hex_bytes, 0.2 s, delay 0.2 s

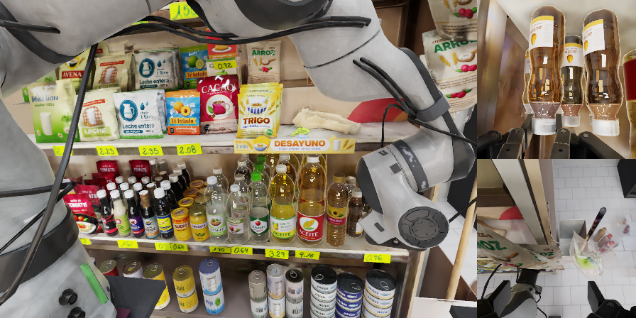R 451 -59 482, 9 88 46, 98 1 -21, 88. L 380 407 649, 32 37 87, -94 0 34, 29. Camera 556, -3 37 93, 100 8 0

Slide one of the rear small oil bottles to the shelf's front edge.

80080080080080080000081B7A67DE8377FA80FFFF
